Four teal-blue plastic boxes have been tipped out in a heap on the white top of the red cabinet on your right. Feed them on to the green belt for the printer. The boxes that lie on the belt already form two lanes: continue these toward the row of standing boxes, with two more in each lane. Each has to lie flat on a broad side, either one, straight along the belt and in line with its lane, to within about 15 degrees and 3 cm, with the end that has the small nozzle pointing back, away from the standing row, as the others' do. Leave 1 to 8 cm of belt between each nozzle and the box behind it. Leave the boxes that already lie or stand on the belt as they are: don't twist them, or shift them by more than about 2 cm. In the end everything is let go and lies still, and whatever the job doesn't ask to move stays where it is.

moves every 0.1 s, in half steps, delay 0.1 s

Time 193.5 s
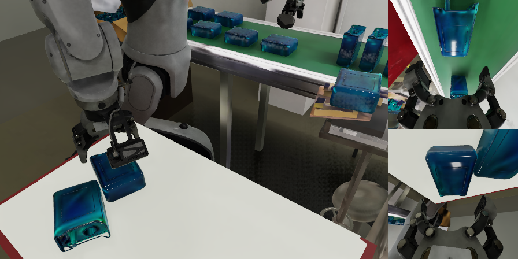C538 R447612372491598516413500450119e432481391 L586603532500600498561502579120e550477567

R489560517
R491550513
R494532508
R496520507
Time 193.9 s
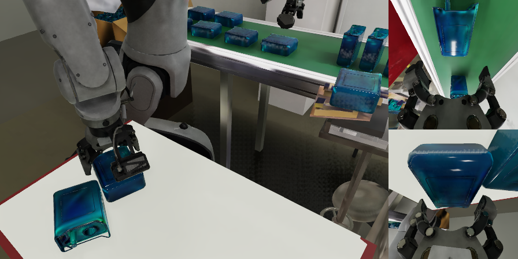C538 R446621374490598517414500450119e432487387 L586603532500600498561502579120e550477567

R498510504502500501460
R497504501502500501460
R498502499500500500460
R500502500500500500460
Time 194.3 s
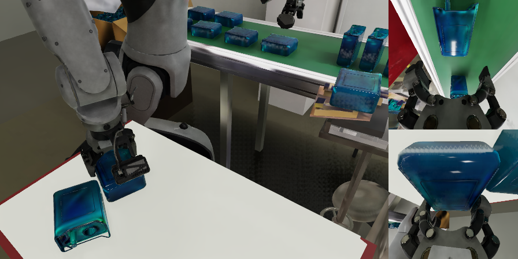C538 R445622374490598518414500450102e432488386 L586603532500600498561502579120e550477567

R500502500500500500460
R500502500500500500460
R500490500
R500478500
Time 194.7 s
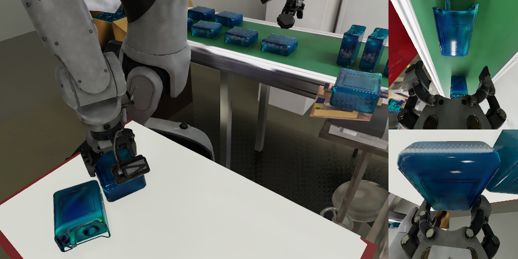C538 R445622374490598518414500449102e432487387 L586603532500600498561502579120e550477567

R500458500
R501446498
R500438496
R500436496
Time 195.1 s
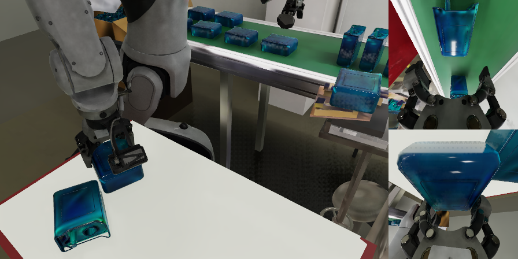C538 R445612375490598518414500449102e432481391 L586603532500600498561502579120e550477567

R502460496
R502486496
hold
hold
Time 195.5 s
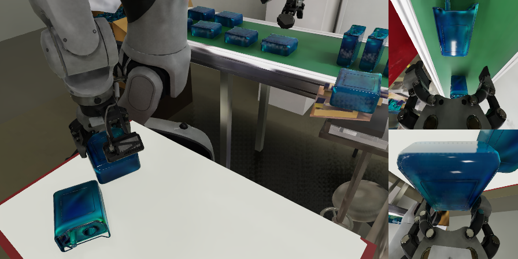C538 R445608374490598517414500450102e432476395 L586603532500600498561502579120e550477567

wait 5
R507490508504500497490 L496490495498498504500
R512480516506502497490 L494482490498498508500
R524470527511504492490 L492474477494496511500
R537466538517504489490 L488470464492494511500
R543466543521504486490 L483472459491494513500
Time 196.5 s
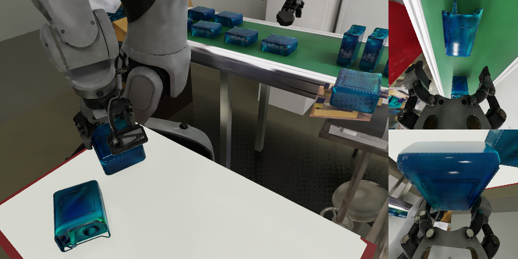C538 R450602380495596527413509452102e430475397 L583599529492600495557509581120e550477568

R543470543519506485490 L482472457492496516500
R543472546519506485490 L481476458491494518500
R543472548521506486490 L480480457491494518500
R544474549524506485490 L477482458490494519500
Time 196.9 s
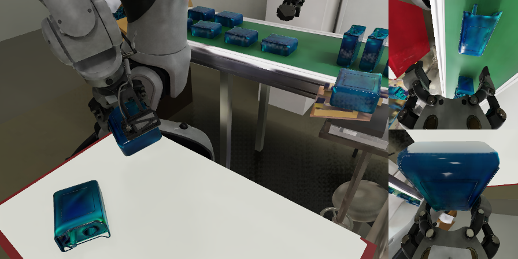C538 R459596390507591541412525459102e428475398 L579595521480597488552521583120e551478568

R544476549525506484490 L478480456490494519500
R544476549525506484490 L480482457490494519500
R544476549525506484490 L478482456490494519500
R543478550525506484490 L477484458490492519500
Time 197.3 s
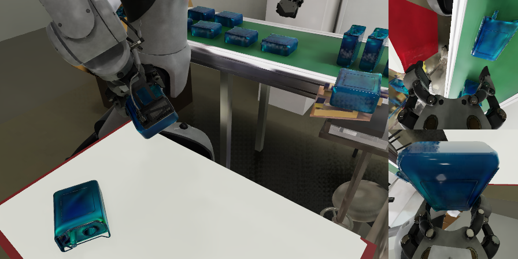C538 R468591400519581556415542468102e425477397 L574591512466592480544534583120e552480567

R542480552525506484490 L477484458490492519500
R544478553527506483490 L477484458490492522500
R544478553527506483490 L477484458490492522500
R544480553527508483490 L477486458489494521500
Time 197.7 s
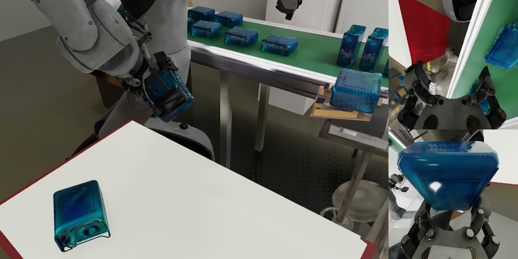C538 R477586410531566568420557481102e423481395 L569587504454584472532546583120e555484567

R543480555529508484490 L475486457489494521500
R543480555529506484490 L475486457490492522500
R543480555527506483490 L475486457490492522500
R543480555527506483490 L475488457489494521500
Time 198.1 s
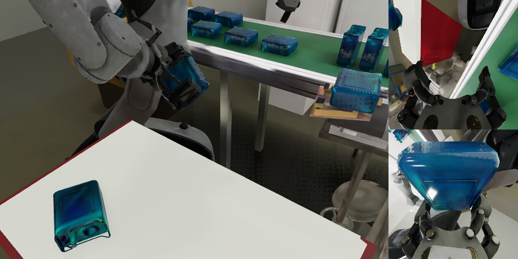C538 R486582420542548577427568498102e422487391 L564584496443574463520556581120e557489566

R543480555529506484490 L474488459489494521500
R543480555529506484490 L473488458490492522500
R542480557527506483490 L473488456490492522500
R543482555527506483490 L473488456490494522500
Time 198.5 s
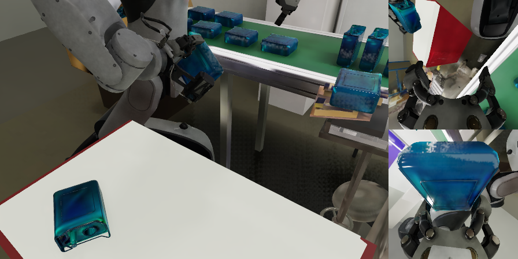C538 R495578431550527582436575515102e423496387 L559581488435561454506564577120e559495565

R543482555529506484490 L473488458490494522500
R545482556529506484490 L473490458489494521500
R544482558526506485490 L472490460489494521500
R542482557526506485490 L472490460491494520500
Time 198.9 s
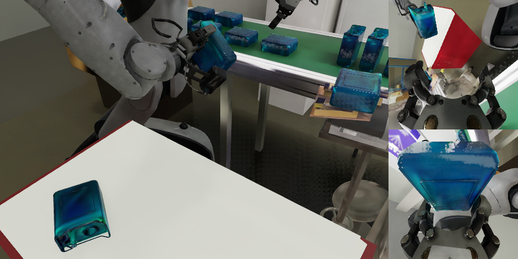C538 R505574441556505583446578532102e425508382 L554579480429547447492569572120e561500563

R542482557526506485490 L471490457491494520500
R542484557526504485490 L471492457491494518500
R543484559525504486490 L470494459492494519500
R540486553522504489490 L472494463493494517500
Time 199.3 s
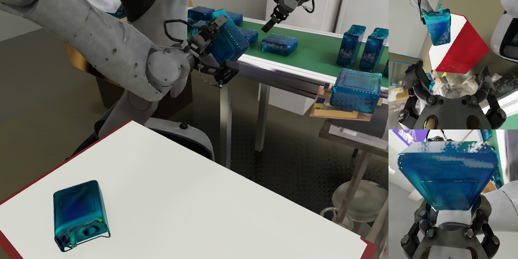C538 R514571451559485579457577547102e429521379 L549577472427534441479571567120e562506561

R533488545519504490490 L474498468492496514500
R527492535515502492490 L480498473494498511500
R515498522509500496490 L488500484497498505500
R513500518506502497490 L491498486497498505500
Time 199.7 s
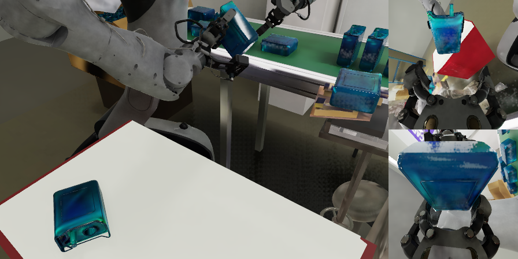C538 R519569458559473576462574555102e433533378 L545577467426526438472572564120e562509559

R514500516506502497490 L489498487497498505500e499498481
R510500519506500497490 L489500487497498505500e498496478
R509500516504500497490 L490504493
R507500513504500497490 L492502494499500502500
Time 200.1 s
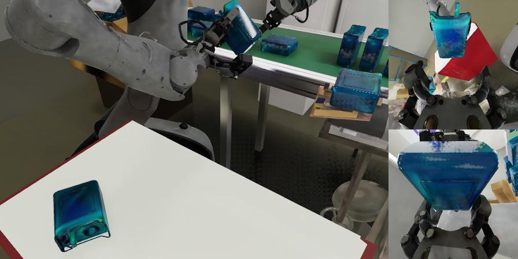C538 R522569461559469575464573558102e435538378 L544577465426522436468572562120e562510557

R506500510 L492500494
R506500510504502497490 L493502492498500504500
R506500510e499522506 L493500492
R505502512503500499490 L493500492e498494483
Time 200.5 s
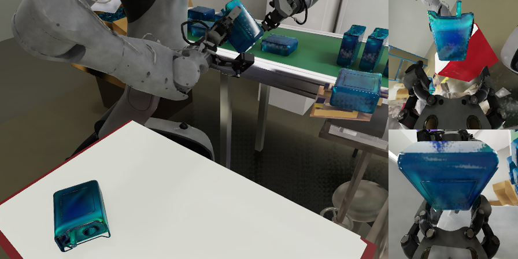C538 R523568463559467573466572560102e436541379 L543577464426521436467572561120e562510556

R503502506 L495498493e498490483
R500502504
hold
hold
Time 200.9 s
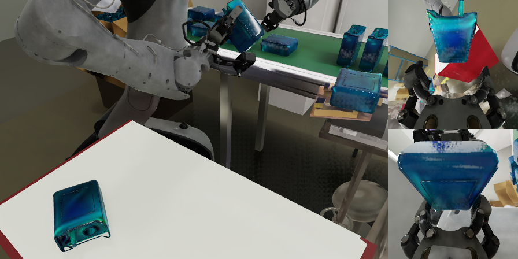C538 R523568464559466573466572561102e436543380 L542577463426520436467572561120e562510554

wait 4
L489504487499498502500
L478510473498496504500
L463516462
L455516460
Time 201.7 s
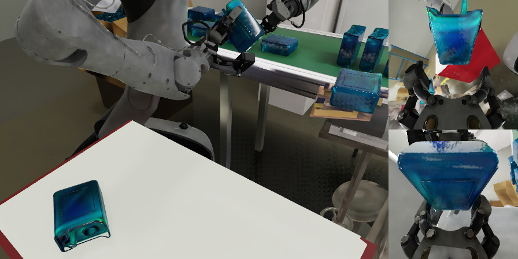C538 R523568464559466573466572561102e436543380 L539579458427519434465572560120e562511551

L460510465e494498465
L466506470e494492465
L479508484
L487506491
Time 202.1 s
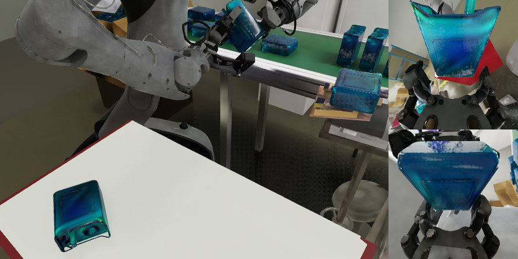C538 R523568464559466573466572561102e436543380 L532580452426518435465572560120e561511546

L496504495500498500460
L499502497500498500460e498494492
L500500500500500500460e498494492
L501498498500500500460
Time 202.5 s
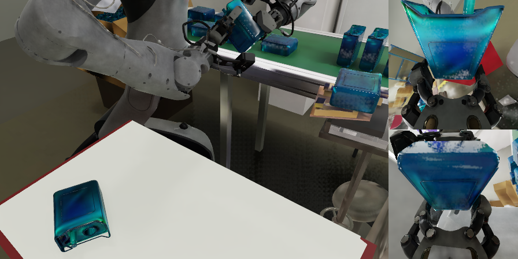C538 R523568464559466573466572561102e436543380 L531581452427519434465572560102e561511545

L501498498500500500460
L501498498500500500460
R500500500500500500520
R500500500500500500520
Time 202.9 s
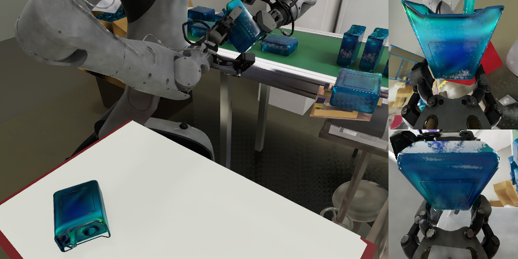C538 R523568464559466573466572561103e436543380 L531581452427519434465572560102e560511544

R500500500500500500517
hold
hold
hold
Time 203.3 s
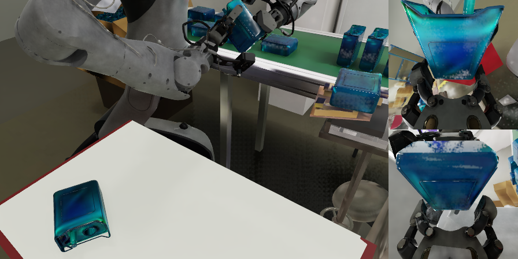C538 R523568464559466573466572561119e436542379 L531581452427519434465572560102e560509545

hold
R485510481 L514496521501502494490
R471518462 L527494544503502490490
R463528446495502504500 L535498562507504488490
R458528443489502508500 L533502570508504486490
R458526443488502510500 L530502566508504486490
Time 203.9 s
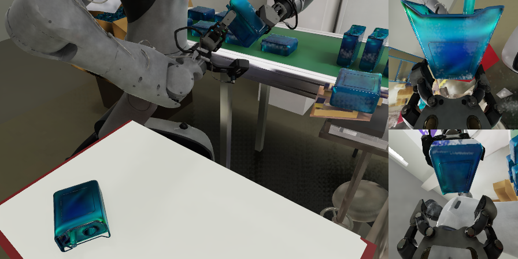C538 R516571456559468574465573559119e433535379 L537580462427527437472573563102e560504550

R458522443483502511500 L529502568508504484490
R454518441479502514500 L528504571508506484490
R454510441477500513500 L528506570508506484490
R454510441476500515500 L527508569508504484490
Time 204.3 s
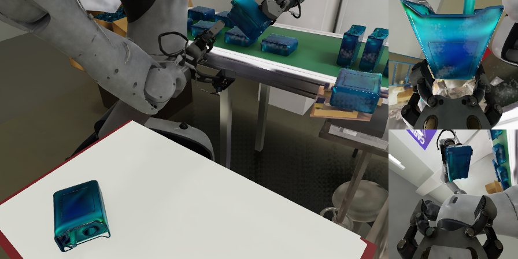C538 R507574445561482577460577550119e430520379 L542581475428538442483571568102e559497556

R455510440474502515500 L525506572508504484490
R454508441474502515500 L526506571508504484490
R453508443475502516500 L525508568508506484490
R453508443475502516500e509416521 L524508570509506482490
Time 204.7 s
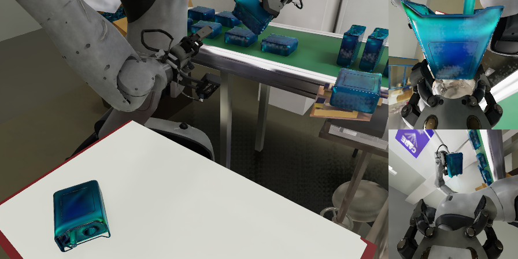C538 R499576434562501578453580537119e428504382 L547582489430549448494569572102e557490562

R453508443474502515500e514418525 L523510571509506482490e488474539
R454508441471500516500 L525508572509506482490e487478541
R452508441471500516500 L524508570509504482490
R452508441471502516500 L524510570508504481490
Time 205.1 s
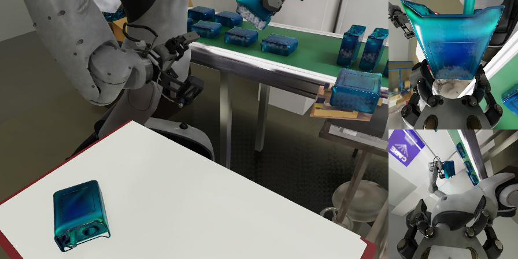C538 R490577423561522576444580522119e429489387 L551584503435561455507564577102e555485568

R452508441471502516500 L521510570509506482490
R453508439470502518500 L521512570509506482490
R452508438470502518500 L522510569509506482490
R453508439470502518500 L522510573509504482490
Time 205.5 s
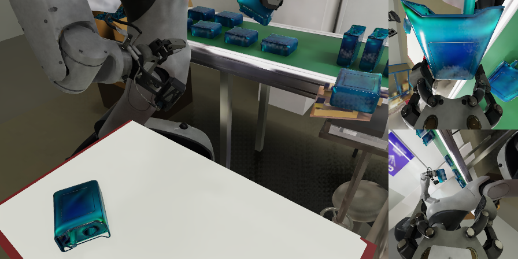C538 R481579412558543569436576507119e431479393 L556586517442572462518557580102e551480572

R453508439470502518500 L523510571509504482490
R452508441471500516500 L520512572509506482490
R452508441471500516500 L520512569509506482490
R453508439470502518500 L519512571509506482490
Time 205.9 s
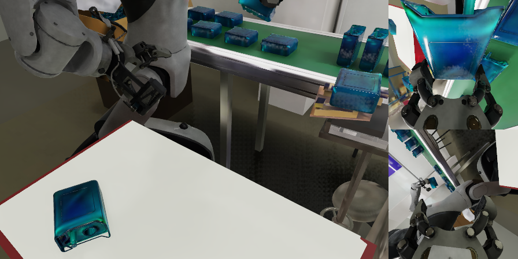C538 R471581401552562558427568493119e434471399 L560588531450581469529549582102e548476576

R451508440470502518500 L521514570508506481490e481486531
R452508441471502516500 L519514571508506481490e481488531
R452510441471502516500 L518514568509504482490
R452510441473500517500 L517512570509504482490
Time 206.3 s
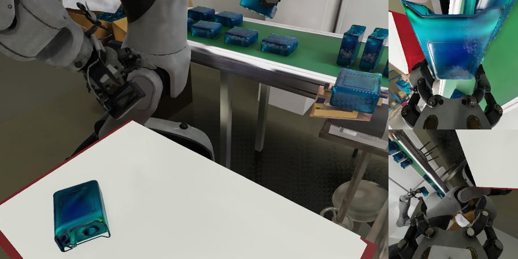C538 R462583389545578543420557480119e437467403 L564591544460589477539539583102e544473580

R452510442473500517500 L519514571508506484490
R454512441471502516500e504490514 L519516571508506484490
R453512443474502515500e502492510 L517516570508504484490
R456512442475502514500 L515516569508504484490
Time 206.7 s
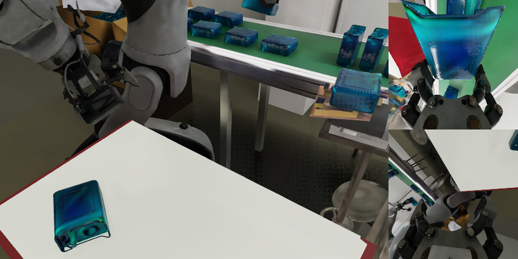C538 R453586378535590527414543471119e439465405 L569594558471594484548529583102e541471583

R454516441474502515500 L517518570508504484490
R453518443474500515500 L515518569508506484490
R455520444475500516500 L514522571508506486490
R456524447476502515500 L515522569508504486490e492508528
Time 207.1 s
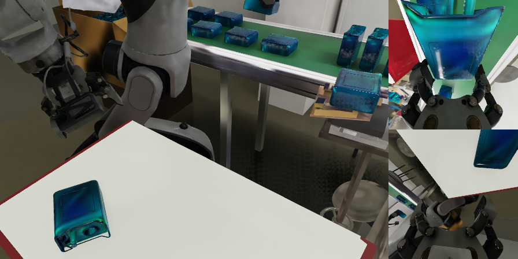C538 R444589366525596509411527464119e441465404 L573598572482598491554518582102e539471586

R461524454479502514500 L513522564507502488490e492508528
R472516471486502509500 L508514540504502493490
R481516476490500506500 L504514534503502495490
R481520476490500506500 L507516533504502493490
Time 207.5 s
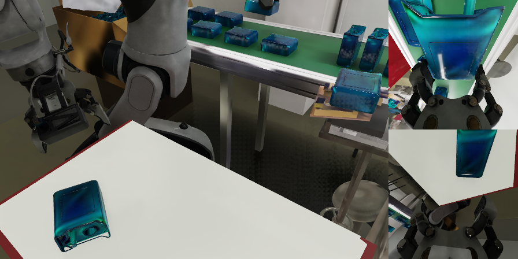C538 R439593359519598498409517462119e442466402 L576601581489599494557511581102e538472590

R484520480490500506500 L503516533504500493490
R485516485493500505500 L502514526
R488512489495502504500 L499512522501502498490
R490510490495502504500 L501510519502502496490
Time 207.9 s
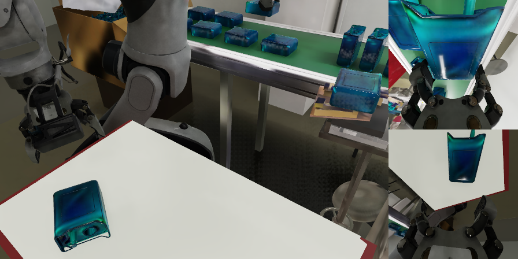C538 R436597356516598492408512462119e442468400 L577603586493600496559507581102e538473592

R490508488 L498510517
R493508492496500503500 L497510514
R494508490 L497508514503500499490
R493508492496500503500 L500508513
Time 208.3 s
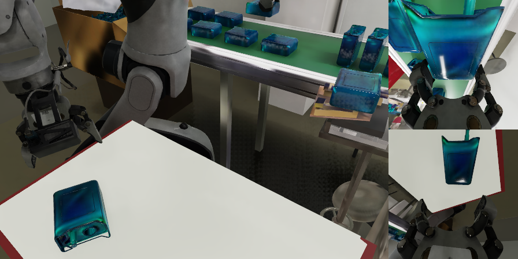C538 R435598354514598490408509462119e442469399 L578604588495600497559506581102e539473592

R493506492 L498508512503500499490
R496504495 L497506510
R497502496 L494506506
L495504504
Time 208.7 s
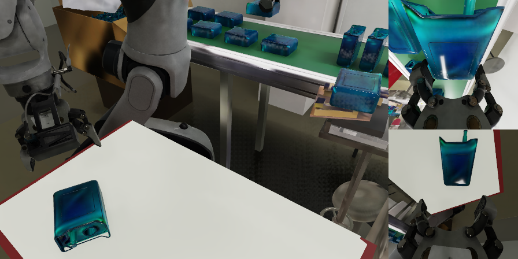C538 R434599353513598489408508462119e441469398 L578605589496600498559504581102e539474592

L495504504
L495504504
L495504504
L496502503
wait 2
